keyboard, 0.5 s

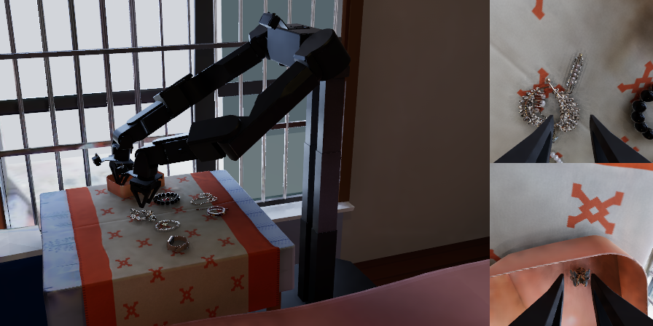R -453 767 1894, -13 99 -6, -51 -1 86, 27. L -327 750 1682, -12 99 5, 39 0 92, 37. Base. Camera 795, 0 34 94, 100 0 0

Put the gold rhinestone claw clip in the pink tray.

R> d7 r11 w4 i1 l1 L> a2 f8 s8 j1
